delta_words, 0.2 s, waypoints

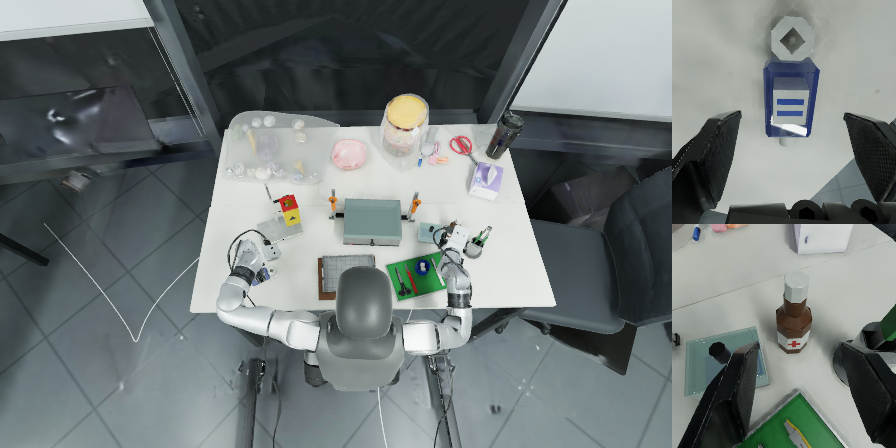R 381 1049 522, 36 47 81, 91 0 -41, 51. L -264 1103 419, 0 100 0, 46 0 -89, 66. Camera 1160, -1 88 48, 100 1 0

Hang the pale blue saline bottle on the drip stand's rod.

R right 0 tipaway 0 open 1 L down 7 tipaway 0 close 1
